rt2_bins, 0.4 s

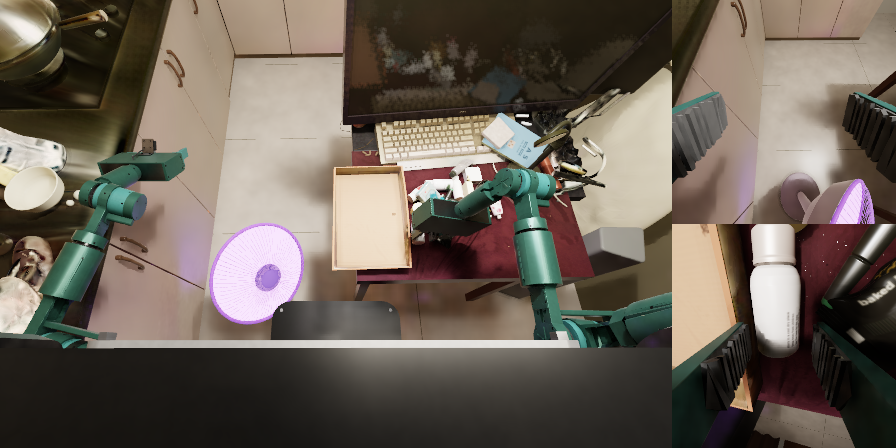R 349 -234 41, 0 27 -96, -3 -96 -27, 43. L 559 452 114, 76 -1 -65, -1 -100 1, 80. Base. Camera 59 -2 842, 37 0 -93, 0 -100 0

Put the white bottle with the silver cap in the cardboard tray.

0 126 135 118 129 129 130 135 128 128 128 128 128 128 0 128 128 128
